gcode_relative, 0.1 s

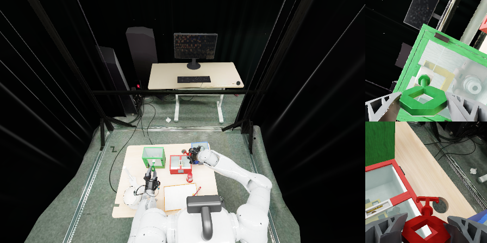R 505 12 193, 52 48 -71, 81 -55 22, 42. L 405 297 168, 100 -5 0, -2 -42 -91, 42. Camera -57 72 1274, 64 -1 -77, -3 -100 -1

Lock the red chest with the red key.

T1 G91 G1 X-0.5 Y1.0 Z0.0 A-2.6 B1.8 C2.8 S0.0
T2 G91 G1 X0.1 Y-0.2 Z-1.1 A-6.9 B0.6 C-0.1 S0.0
